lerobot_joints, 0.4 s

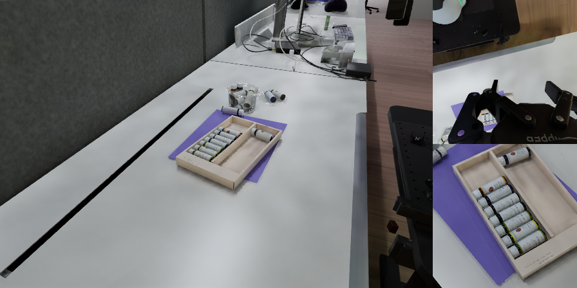R joints 7 -43 6 -155 21 109 20, 288 143 388, -7 26 -96, 26 94 23, 88. Camera 371 687 478, 31 -77 -55, -93 -37 0
{"j1.pos": 7.0, "j2.pos": -43.1, "j3.pos": 6.2, "j4.pos": -155.1, "j5.pos": 21.1, "j6.pos": 109.3, "j7.pos": 20.5, "grip.pos": 100}

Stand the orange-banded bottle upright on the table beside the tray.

{"j1.pos": 6.2, "j2.pos": -36.9, "j3.pos": 5.3, "j4.pos": -152.9, "j5.pos": 20.2, "j6.pos": 111.5, "j7.pos": 18.3, "grip.pos": 50}
